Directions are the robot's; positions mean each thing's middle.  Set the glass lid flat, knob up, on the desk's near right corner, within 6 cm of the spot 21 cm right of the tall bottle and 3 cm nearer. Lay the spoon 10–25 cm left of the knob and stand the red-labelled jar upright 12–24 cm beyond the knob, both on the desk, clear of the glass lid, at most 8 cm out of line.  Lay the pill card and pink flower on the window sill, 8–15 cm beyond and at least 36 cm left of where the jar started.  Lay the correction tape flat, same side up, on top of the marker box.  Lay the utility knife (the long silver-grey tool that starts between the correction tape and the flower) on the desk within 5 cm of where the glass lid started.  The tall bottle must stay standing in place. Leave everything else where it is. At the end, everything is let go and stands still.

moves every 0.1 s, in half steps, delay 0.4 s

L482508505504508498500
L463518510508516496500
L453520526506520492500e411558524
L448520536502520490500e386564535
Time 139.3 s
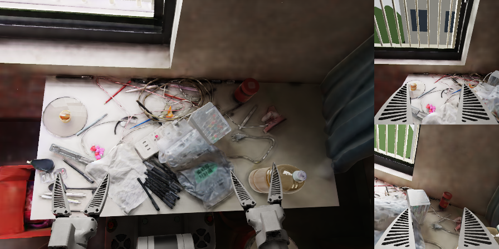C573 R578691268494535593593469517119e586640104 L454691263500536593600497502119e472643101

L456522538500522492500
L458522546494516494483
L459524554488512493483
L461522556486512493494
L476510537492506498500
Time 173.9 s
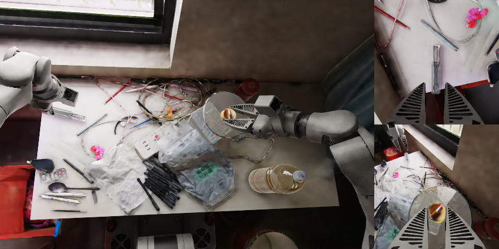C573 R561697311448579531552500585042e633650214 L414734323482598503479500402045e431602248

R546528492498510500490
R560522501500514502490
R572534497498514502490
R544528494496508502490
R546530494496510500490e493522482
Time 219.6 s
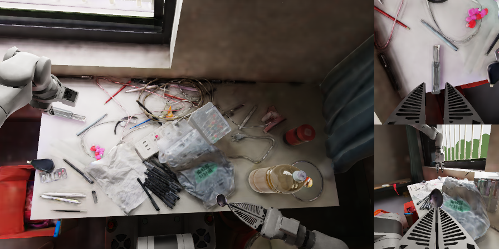C573 R569725238412528539543509590003e626655138 L414734323482598503479500402045e431602248

R554528506503494484498
R564534507503492480498e522490537
R542520508505494486498e523484529
R542522510505494484498
R554534510505494478498
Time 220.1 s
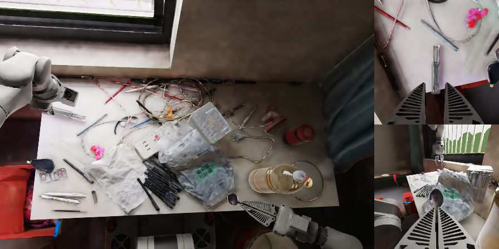C573 R583732239415537536540502592003e631653145 L414734323482598503479500402045e431602248

R558538511505494476498
R534520510503496486498
R524518509505494482498e517476513
R526528507507494476498e520470509
R518526497505492478500
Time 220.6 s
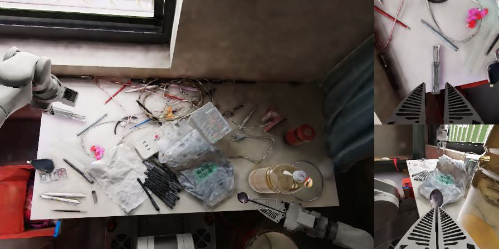C573 R595739241419548534535494593003e635652151 L414734323482598503479500402045e431602248

R506526492500494490500
R500526494
R500500500
R500500500
R498508492
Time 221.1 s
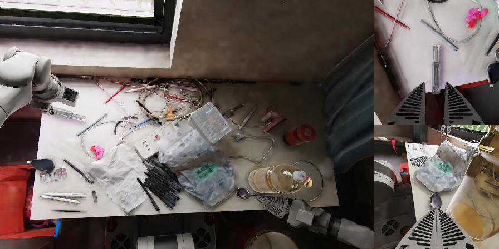C573 R603745243427560533529484594000e638648154 L414734323482598503479500402045e431602248

R500506496
R500502498
R498504496
R498504494
R498504494
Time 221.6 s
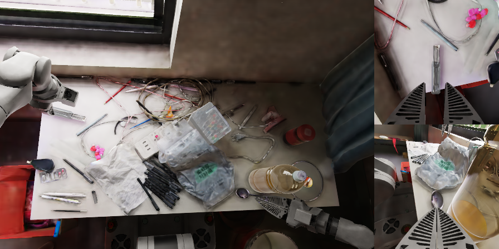C573 R603747243427561532529484594000e638649155 L414734323482598503479500402045e431602248

R496506498496506502517
R492508500494512502517
R492506502496512502513
R492508498494510502500
R494506502494512502500
R492506502496514500500
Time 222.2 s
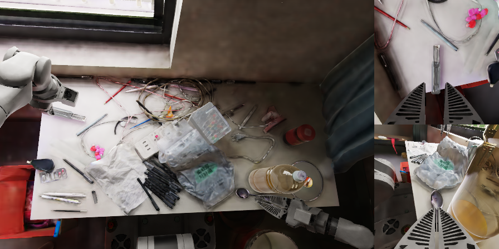C573 R603748243428561533530485594004e638649155 L414734323482598503479500402045e431602248

R492506500496510500500
R494508492
R500504496
hold
hold
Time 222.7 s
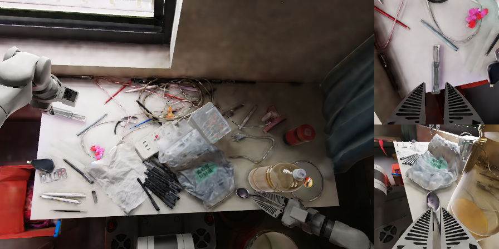C573 R601749245431561539541488590016e638646151 L414734323482598503479500402045e431602248

R500504500502504500500
R500508500502510498500
R496512496502512498500
R496514496502514498500
R498514496502510498500
R498512494
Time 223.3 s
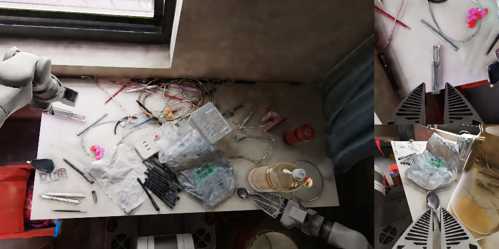C573 R601749246433561542544488589016e638646149 L414734323482598503479500402045e431602248

R498512494
R500512498
R500508498500500500492
R500500500
R500500500500500500506
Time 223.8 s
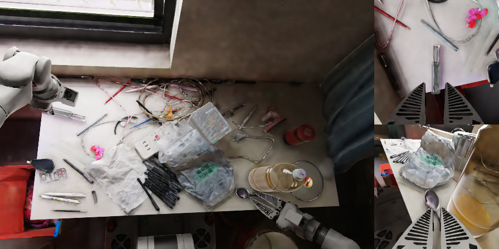C573 R601752246437561548551486585016e636645145 L414734323482598503479500402045e431602248

R496496496500500500511
R498492498500500500506
R498496496
hold
hold
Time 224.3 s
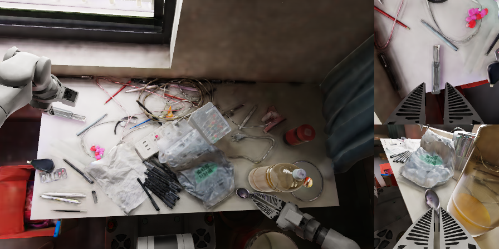C573 R601752246437561548551487585010e636646145 L414734323482598503479500402045e431602248

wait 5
R498500504
R498502506
R498502506
R498504502
R500506500
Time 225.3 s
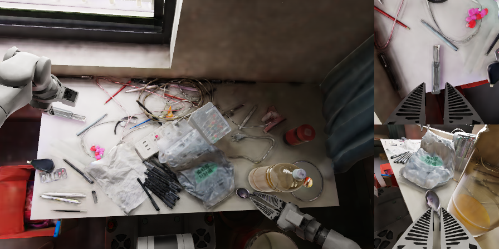C573 R601751245437561548551487585015e636645144 L414734323482598503479500402045e431602248

R500508500
R500506500
R502506500
R502506498
R500504498
